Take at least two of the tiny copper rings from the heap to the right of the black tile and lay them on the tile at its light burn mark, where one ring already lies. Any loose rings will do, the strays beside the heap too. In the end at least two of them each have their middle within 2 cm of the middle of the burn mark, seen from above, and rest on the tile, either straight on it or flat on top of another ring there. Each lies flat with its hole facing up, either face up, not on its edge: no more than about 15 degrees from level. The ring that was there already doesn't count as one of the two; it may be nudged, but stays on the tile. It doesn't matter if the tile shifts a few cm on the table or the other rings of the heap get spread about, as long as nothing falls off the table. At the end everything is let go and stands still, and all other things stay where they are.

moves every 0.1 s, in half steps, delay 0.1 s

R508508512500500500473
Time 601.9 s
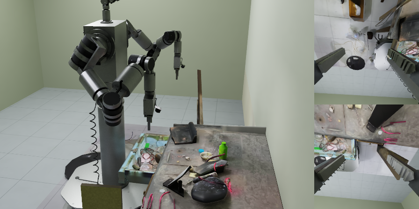C520 R492656605500600502493502400077e455611563 L535654819500600500488500401078e498609862

R512514520500500500473 L498504498
R524528542500498498490e526496518 L498504498
R536540560500498498500e538500530
R544550574498494496500
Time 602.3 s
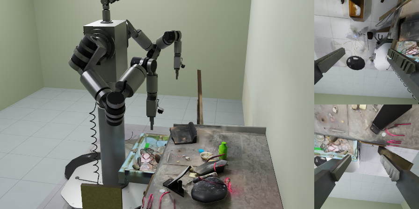C520 R497661614501600503495503400052e460612568 L535654819500600500488500401078e498609862

R550560586498492494500
R550564588500492494500
R550566586500492494500
R548570584500490494500
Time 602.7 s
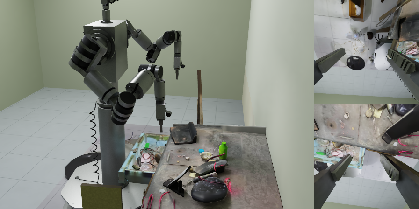C520 R508674633506600502502502400052e469617581 L535655819500600500488500401078e498609862

R548572582500490494500
R546578578498490494500
R544582578498490494500
R540586572500492496500
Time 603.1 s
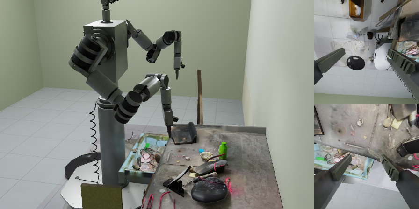C520 R517688648510600502509501400052e473620595 L535655819500600500488500401078e498609862

R538590568500492496500
R530586552500494496500
R520580536500496496500
R512562520
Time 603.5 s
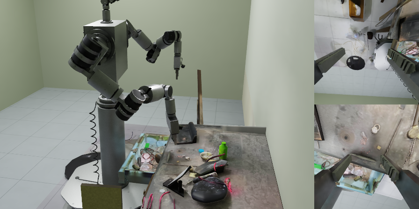C520 R526708662513599503516501401052e475623611 L535655819500600500488500401078e498609862

R506548508
R500530500
R498516496
R500508496
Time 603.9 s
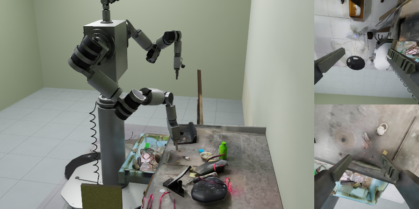C520 R527715664514599503516500401052e474625617 L535655819500600500488500401078e498609862

R500504494
R498502494
R498502494
R498502494
R498502494
R500502496
hold
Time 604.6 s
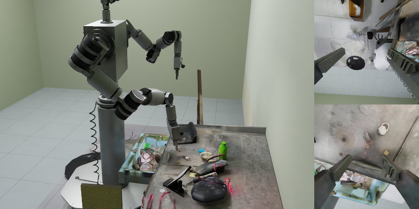C520 R527715664514599503517501401052e473625617 L535655819500600500488500401078e498609861

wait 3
R500502500500500500462 L502506486500500498460
R500504500500500500462 L502510474498502498460
R500506502500500500482 L504520450498506494460e512492494
R500510502 L506530430496506490460e516492486
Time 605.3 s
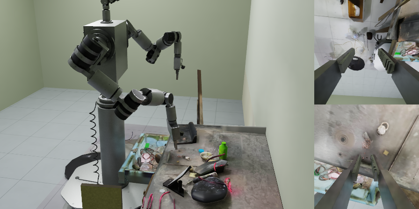C520 R527716663514599502516500401017e473625617 L535658813502600500487500401027e499611859

R500512502500502500500 L510536412494510486473
R500512502 L512542402494512482495
R500514502500504500500 L512546398492514480500
R500514502500506502500 L514546398492516478500
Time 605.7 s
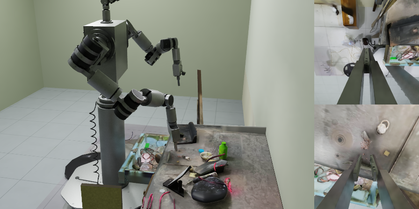C520 R527718664514599502514500401016e473626619 L538666794515599494479497402000e499616851

R500514502 L516548398492516478500
R500514502500504500500 L518550400490516476500e466570434
R500514502 L520552402490518476500e454576434
R500514502500504500500 L520556404490516476500
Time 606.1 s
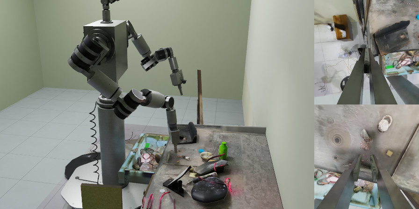C520 R527721664513599502511500401016e472626622 L542676773530594485466496406000e495627839

R500514500 L526556406490516476500
R500514502500504502500 L528558408490518476500e454548448
R500514502e506492514 L532562412492516476500e446548442
R500512502e506492510 L532566416492514478500
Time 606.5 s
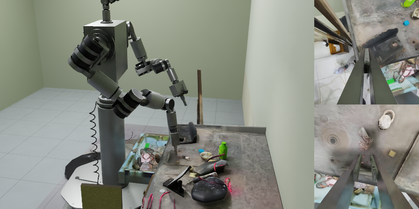C520 R526725665512599502508501400016e472626624 L549689753545586474454497411000e487636828

R502510500 L538566422492514480500
R500510500 L544568426492514480500e468520438
R500508500 L542562440494512484500e470516436
R500506500 L536558454494508490500
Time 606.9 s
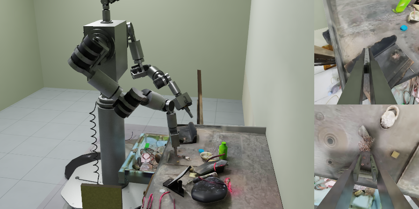C520 R527726664513599501508500400016e472625626 L557702740552578466446499416000e482640819

R500504502 L530542472496504492500
L524530482498504494500
L516516488
L510508494
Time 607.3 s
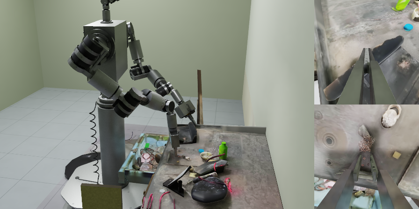C520 R527727664513599501508500400016e472625627 L563711735555575462443501418000e481640811

L504504498
hold
hold
hold
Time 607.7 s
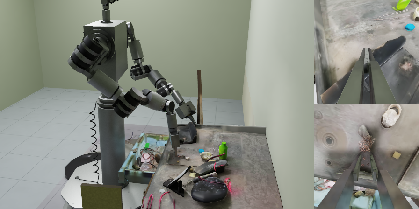C520 R527727664513599501508500400016e472625627 L563711734555574462443501418000e482639810

R500502500
R500504502
R500504504
R500502504
R500502504
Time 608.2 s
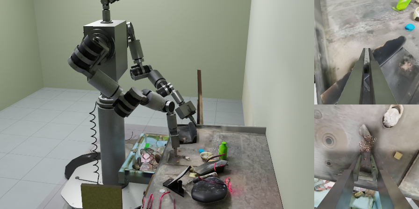C520 R527727665513599501508500400016e472625628 L563711734555574462443500418000e482639810

R500504502
R500506502
R500506500
hold
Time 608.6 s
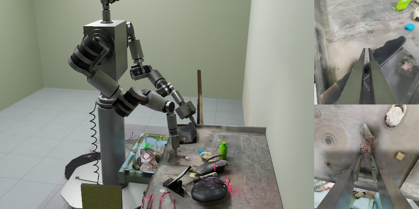C520 R527728665513599501508500400016e472625630 L563711734555574462443500418000e482639810

hold
Re508492498
Re508492498
hold
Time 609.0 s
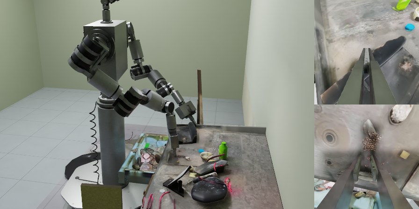C520 R526729667512599502509501400016e472625630 L563711734555574462443500418000e482639810

hold
hold
hold
hold
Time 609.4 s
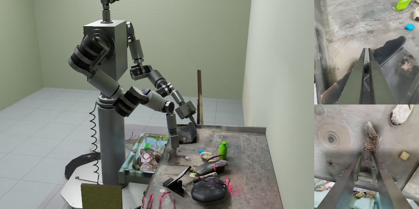C520 R527729666512599502509501400016e472625630 L563711734555574462443500418000e482639810

hold
R498502500
R498504500
R498504500
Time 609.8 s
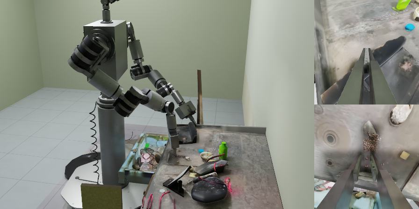C520 R527729666512599502509501400016e472625630 L563711734555574462443500418000e482639810

R498502500498500500495
R500502500498500500495
R500502500500500500495
R498500500500500500495
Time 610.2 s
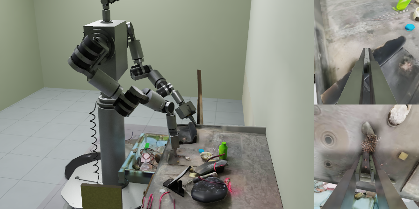C520 R527729666513599501508500400009e472625631 L563711734555574462443500418000e482639810

R498500502500500500495
R500500500500500500495
hold
hold
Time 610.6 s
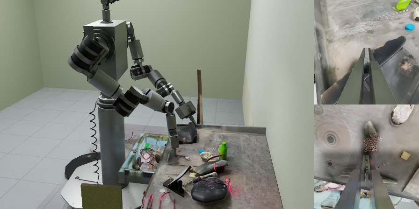C520 R527729667513599501508500400002e472625631 L563711734555574462443500418000e482639809

hold
R500496500500500500507 L502502498
R500492500 L504504496
R500488500 L506510494
R500484502 L508514492
R502476512502496496500 L512518488
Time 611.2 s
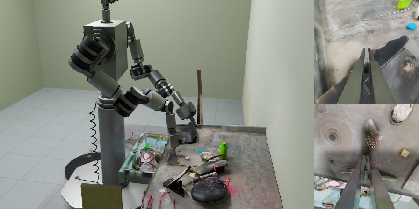C520 R526727667512599501509500400002e473625629 L565710733556573461443500418000e482638808

R500500500500500500500 L500500500
R500500500500500500500 L500500500500500500500
R498494508 L496514494
R502496502 L496496496
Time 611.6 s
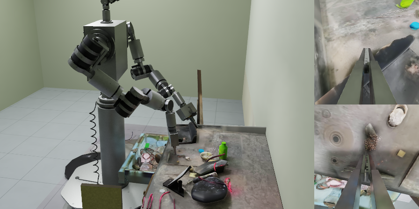C520 R526725669513599503510501401002e473624627 L565713733555574462444500417000e483638807

L498496500e500502504
hold
hold
hold
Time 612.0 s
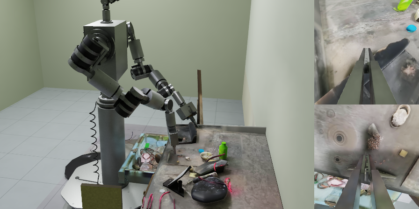C520 R526726668513599502510501400002e473624627 L565713733555574462443500418000e483638807

hold
L502500498
L504500498
L504500498
L504500496
L504500496
L504500496
